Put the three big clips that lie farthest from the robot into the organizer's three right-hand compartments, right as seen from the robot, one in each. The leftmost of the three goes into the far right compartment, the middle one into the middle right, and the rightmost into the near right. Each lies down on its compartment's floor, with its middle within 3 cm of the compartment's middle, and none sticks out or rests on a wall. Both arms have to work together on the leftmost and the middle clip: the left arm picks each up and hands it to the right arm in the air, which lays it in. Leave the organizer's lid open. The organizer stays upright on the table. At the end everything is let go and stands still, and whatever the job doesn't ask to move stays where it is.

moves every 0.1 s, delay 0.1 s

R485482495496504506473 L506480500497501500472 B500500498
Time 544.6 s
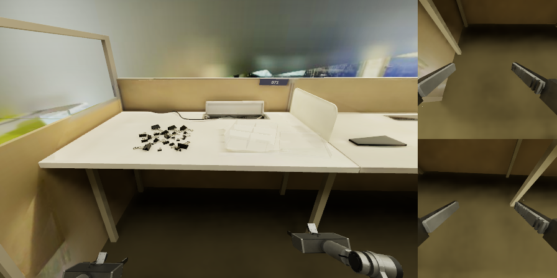C525 R598674385500563577600499501092e601638256 L402693367499567574600502499092e399641239 E500524

R467467488492507513472 L512460499493500501472
R462460488492508514483 L514453500492500501482
R462462487491508514494 L514453500492501500494
R462461488491508514500 L514453500493501500500
R462461488491509513500 L515453501493501500500
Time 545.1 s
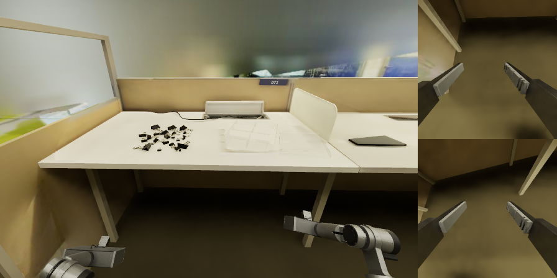C525 R583655380495573568597521485066e589634266 L408672366499576565600504498066e400640252 E500524

R461460487491509512500 L515452501492501501500
R462460488491509512500 L514452501492501501500
R463460488490510512500 L514451501493501500500
R463459487490510512500 L514451501493501500500
R463460488490510511500 L515452500493501500500
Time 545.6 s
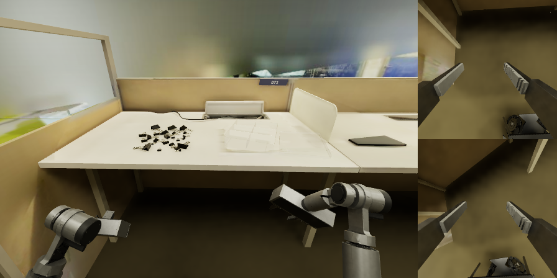C525 R565633374488581557584539462065e573621284 L416647366499585553600505495066e406630278 E500524

R462459488490510511500 L516451500493501500500
R463459487490510510500 L515451501492501500500
R463459487490510510500 L515451501492501500500
R463459488489511509500 L515450500493501500500
R463459487489511509500 L515450500493502500500
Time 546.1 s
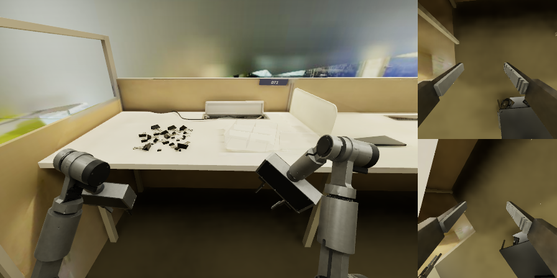C525 R546611368481588544563545437065e560601296 L425621365499592540599505491066e416610301 E500524

R465459487490511509500 L515452500493502500500
R465463486493511510500 L516452499493501500500
R479478491495506505500 L509470499496500500500
R494492497495500499500e505480502 L502490500
R484483493495505504500e501479500 L506478499496501500500
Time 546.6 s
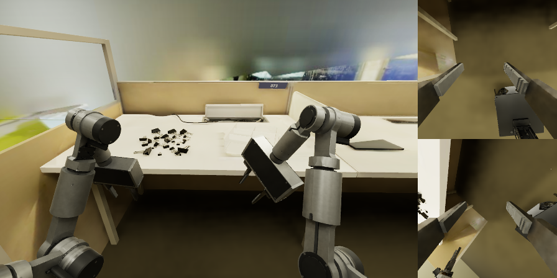C525 R534602368475590535544543421065e554589303 L434610370500595530599504487066e426594316 E500524

R484482494494505502500 L506479499496501500500
R480478491495506505500 L509471500496500500500
R484482493495505504500 L506478499496500500500
R493492497495499498500 L502490500
R484482493495505503500 L506478498496500499500
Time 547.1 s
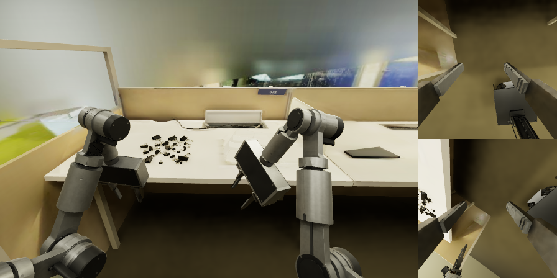C525 R524603362472591529534538414065e550587299 L435609366499597524599504486066e425590313 E500524

R485481494494506503500e499477499 L506479498496500499500
R480478490495506505500e500477499 L509470500496501500500
R485482493494505503500 L506478499496501500500
R493492498495499498500 L502491500
R484482493495505503500 L506479498496500500500
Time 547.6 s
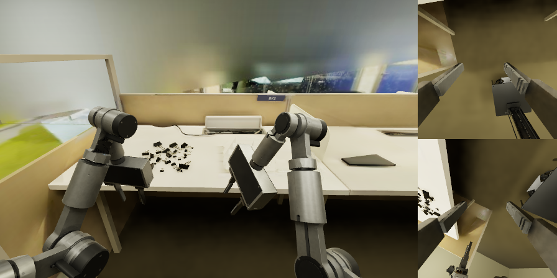C525 R517606360470593522524530408065e549585298 L438611367500598518599503484066e427586314 E500524

R484482493493505502500 L506478499496500500500
R480478490494506504500 L509470500496501500500
R485481493495506503500 L507478499496500500500
R494492498495500498500 L502490500
R484482493494505502500 L506479499496500499500
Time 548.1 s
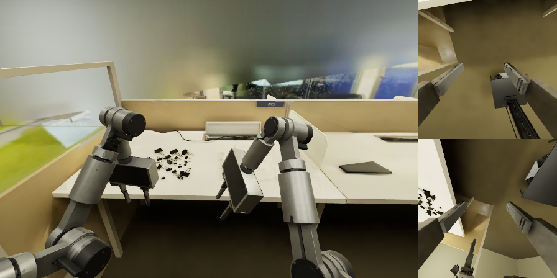C525 R507607357466592517514523404065e545583296 L439611364500599512599502484066e427583312 E500524

R484481493493505501500 L506479498496501499500
R480477490494506504500 L509470499496501500500
R485481493494505502500 L507478499496500500500
R493492498495499497500 L502490500
R484482493494505502500 L506479498496500500500
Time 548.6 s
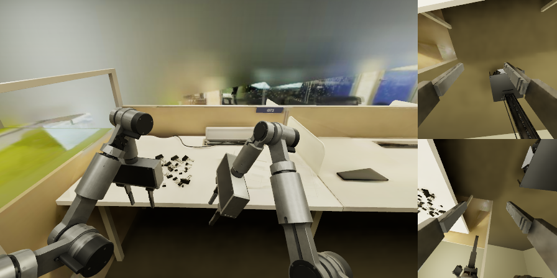C523 R500613357463592512502514401065e543586297 L443616369500600506598501480066e428584317 E500524

R485482493494506502500 L506479499496500500500
R494493498495500498500 L502491500
R484482492494505502500 L506478498496501500500
R484481493493504500500 L506478499496501500500
R494493497496499498500 L502491500
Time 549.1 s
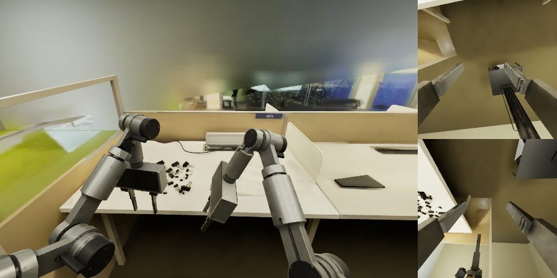C525 R495621353461592506495504400065e545589296 L447622364499600500598501482066e431587313 E500524

R499497499497499498500
Re500505499
R499501498e499512498 Le499503503
R498502498e500515499 Le499504504
R499501498e500515499 Le500505503
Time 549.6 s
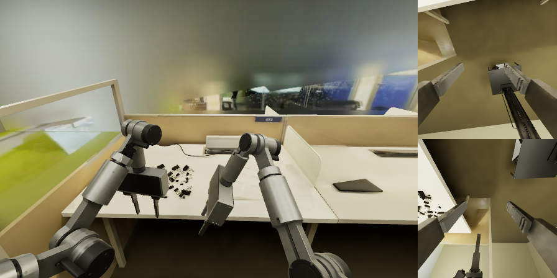C525 R490626353462593504494501400065e541589295 L443628364500600499598500480066e426590312 E500524

R499501497e499515499 Le501505503
R499501498e499515499 Le501505503
Re500515500 Le500505503
Re500515500 Le500505503
Re500515500 Le501505503
Re500515500 Le501505503
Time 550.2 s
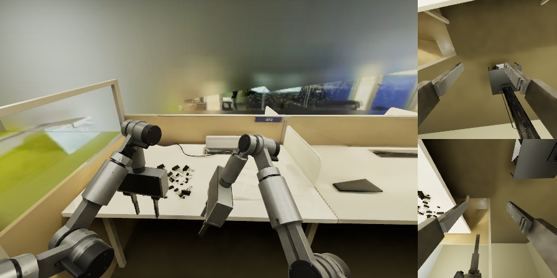C525 R490627353463593503494501400065e541590295 L443628364500600499598500480066e426590313 E500524

B505501500
B510501500
B515502500
B518503500
B518503500
B518503500
B518503500
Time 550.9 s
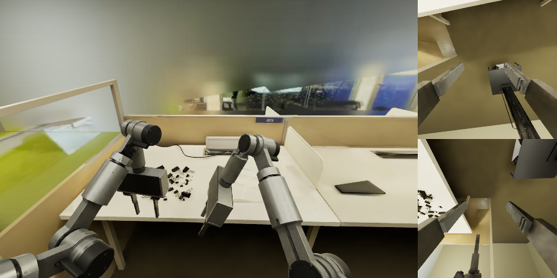C525 R493626351462593503495501400065e545589294 L446627363500600499598500481066e430590310 E500524

B518503500
B518503500
B518503500
B518503500
B518503500
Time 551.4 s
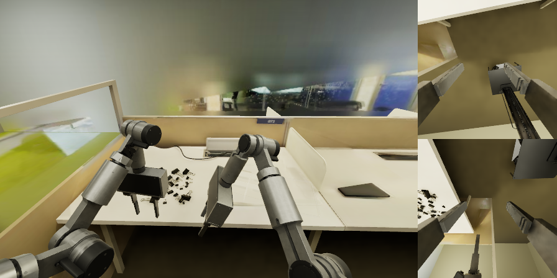C525 R492624352463593504493501400065e542587294 L445625365500600499598500479066e427587313 E500524

B518503500
B518503500
B518503500
B518503500
B518503500
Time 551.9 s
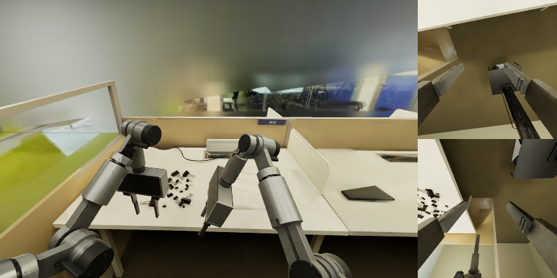C524 R493623354463593503494501400065e543586296 L446624366500600499598500480066e428586314 E500524

B518504500
B518504500
B518503500
B518503500
B518503500
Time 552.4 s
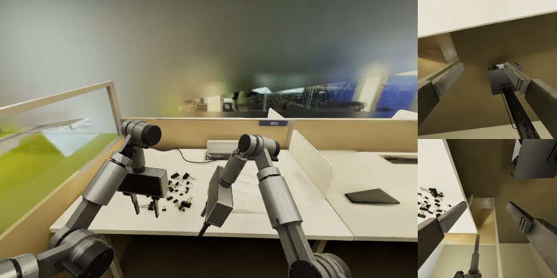C525 R492623352462593503494501400065e543586294 L445624363500600499598500481066e428586311 E500524

B518503500
B518503500
B518503500
B518503500
B518503500
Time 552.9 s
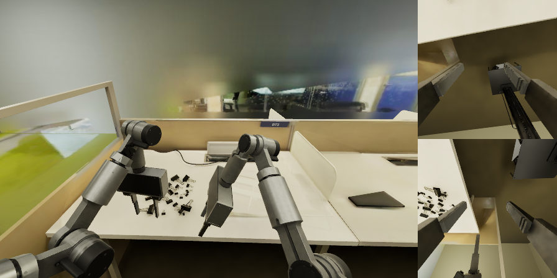C525 R494625352462593503494501400065e545587294 L447626364500600499598500481066e430588311 E500524

B518503500
B518503500
B518503500
B518503500
B518503500
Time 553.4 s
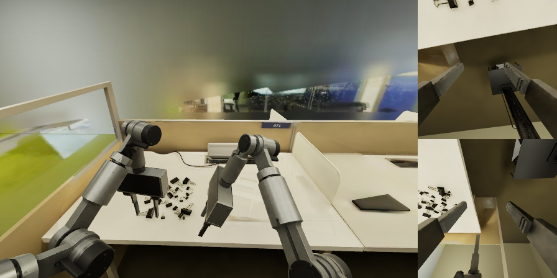C525 R492623354463593503494501400065e543586296 L445624366500600499598500480066e428587313 E500524

B518503500
B518503500
B518504500
B518504500
B518503500
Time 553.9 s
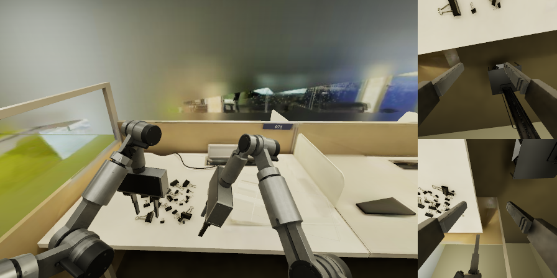C525 R490622350463593504493501400065e540585292 L444623363500600499598500479066e426586311 E500524

B518503500
B518503500
B518503500
B518503500
B518503500
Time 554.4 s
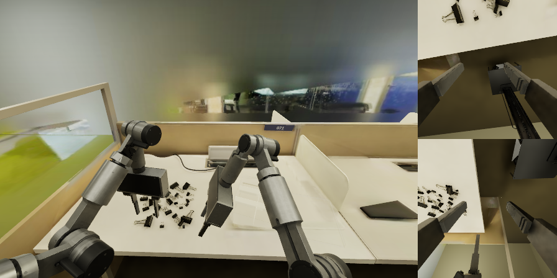C524 R492621353463593503494501400065e543584295 L445622364500600499598500480066e428585312 E500524

B518503500
B518503500
B518503500
B518503500
B518503500
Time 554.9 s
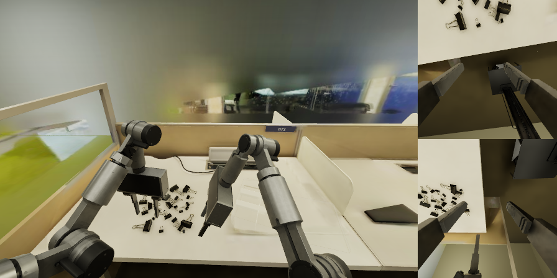C526 R495627353463593503494501400065e546589295 L448628364500600499598500481066e431590312 E500524

B518503500
B518503500
B518503500
B518504500
B519504500
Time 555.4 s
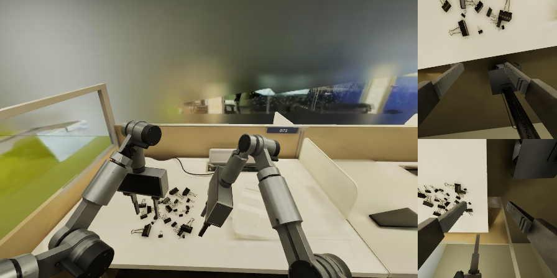C524 R491624357463593503494501400065e541587299 L444625369500600499598500480066e427588316 E500524

B519504500
B519503500
B518503500
B518503501
B518503500
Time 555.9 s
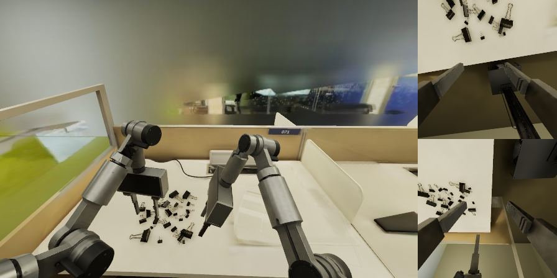C525 R494623353463593503494501400065e545586295 L447625365500600499598500480066e430587313 E500524

B518503500
B518503500
B518503500
B518503500
B518503500
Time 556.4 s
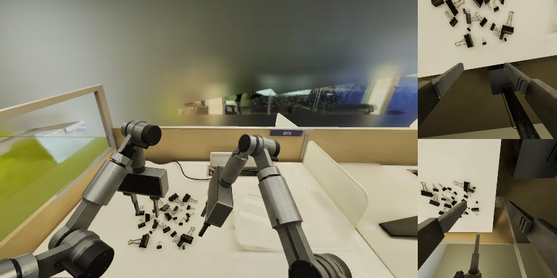C525 R492622356462593503494501400065e543585298 L445623367500600499598500481066e428586315 E500524

B518503500
B518503500
B518503500
B518503500
B518503500
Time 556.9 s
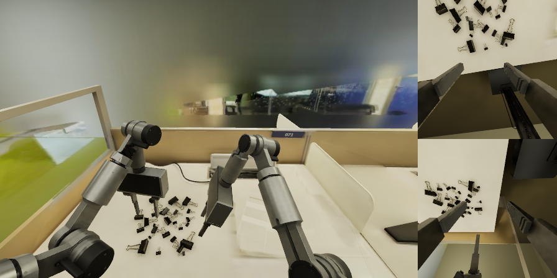C524 R495621350463593504493501400065e545584291 L448622362500600499598500479066e430584310 E500524

B518503500
B518503500
B518503500
B518503500
B518503500
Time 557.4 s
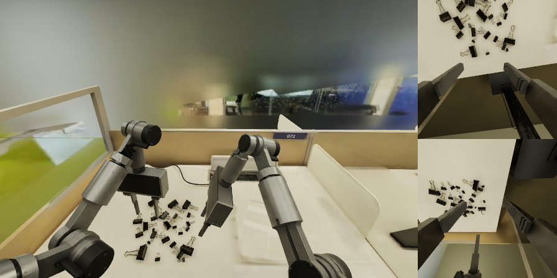C524 R494626353462593503495501400065e545589295 L447627364500600499598500481066e431590312 E500524

B518503500
B518503500
B518503500
B518503500
B518503500
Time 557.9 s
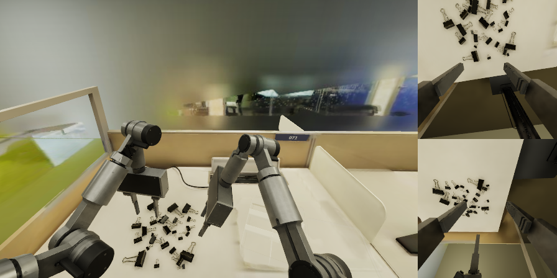C524 R495619350463593503494501400065e545582292 L448620362500600499598500480066e430582310 E500524

B518504500
B518504500
B518503500
B518503500
B518503500
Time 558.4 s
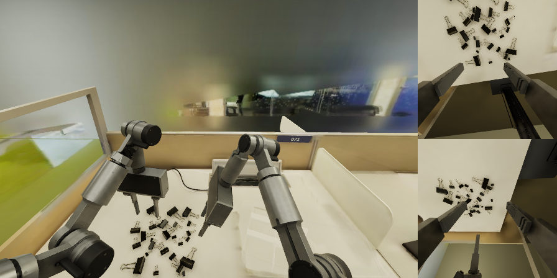C524 R492625350462593503494501400065e543588292 L445627362500600499598500481066e428589310 E500524

B518503500
B518503500
B518503500
B518503500
B518503500
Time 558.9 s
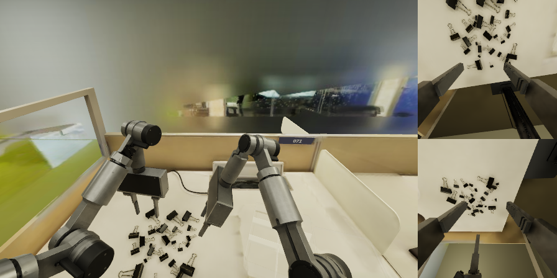C525 R494624354462593503495501400065e545586296 L447625365500600499598500481066e430587313 E500524

B518503500
B518503500
B518503500
B518503500
B518503500
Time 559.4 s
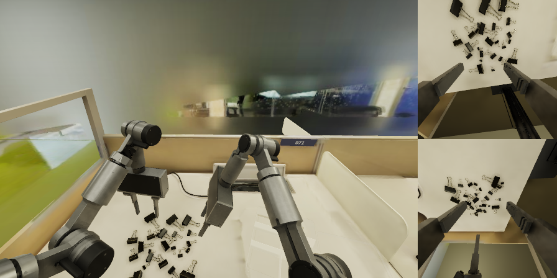C525 R493624352463593503494501400065e544587294 L446626364500600499598500480066e429588312 E500524

B518503500
B518503500
B518503500
B518503500
B518504500
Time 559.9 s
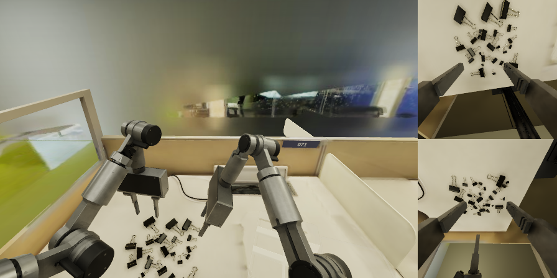C525 R492623354463593503494501400065e543586296 L445624366500600499598500480066e428587313 E500524

B518504500
B518503500
B519503500
B518503500
B518503500
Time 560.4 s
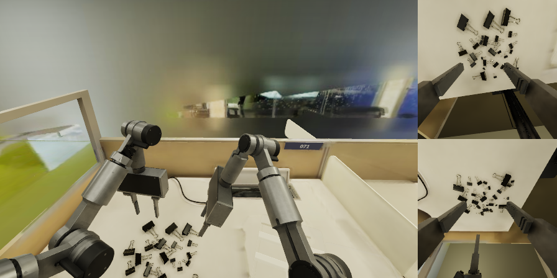C525 R491626353463593503494501400065e542589295 L444627365500600499598500480066e427590312 E500524

B518503500
B518503500
B518503500
B518503500
B518503500
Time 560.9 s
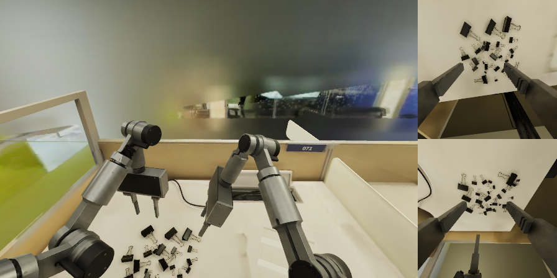C524 R493627357463593503494501400065e543590299 L446628369500600499598500480066e428591317 E500524

B518503500
B518503500
B518503500
B518503500
B518503500
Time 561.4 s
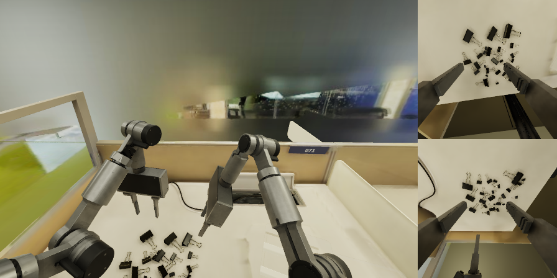C524 R495624354463593503494501400065e545587297 L448625366500600499598500480066e431587314 E500524

B518503500
B518503500
B518504500
B518504500
B518503500
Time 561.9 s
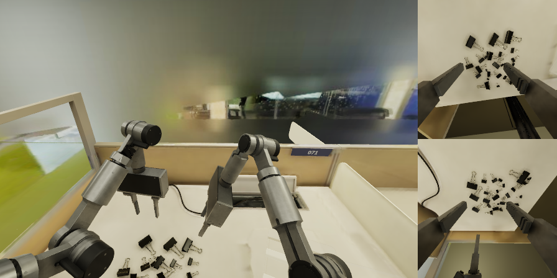C525 R496622352462593503495501400065e548585295 L449623363500600499598500482066e433586311 E500524

B519503500
B519503500
B518503500
B518503500
B518503500
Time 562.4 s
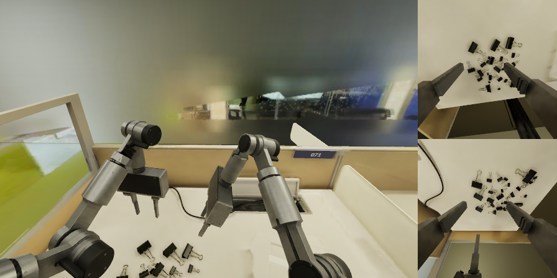C525 R494625354463593503494501400065e545587296 L447626366500600499598500480066e430588314 E500524

B518503500
B518503500
B518503500
B518503500
B518503500
